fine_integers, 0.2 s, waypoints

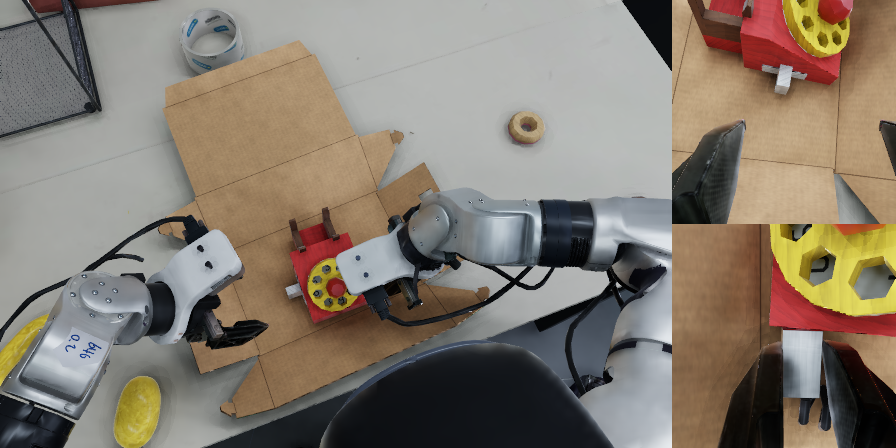R 236 -65 16, -1 42 -91, 100 4 0, 16. L 254 83 93, -1 -68 -74, -97 -16 16, 62. Camera 94 45 674, 34 -13 -93, -36 -93 0
23559,-6476,1600,-19424,-20155,-4348,1578,25445,8309,9284,19445,-15555,5984,6234

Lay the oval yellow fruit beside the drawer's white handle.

23511,-6430,1603,-19530,-20131,-4374,0,22803,12554,12284,20958,-14242,4023,6360
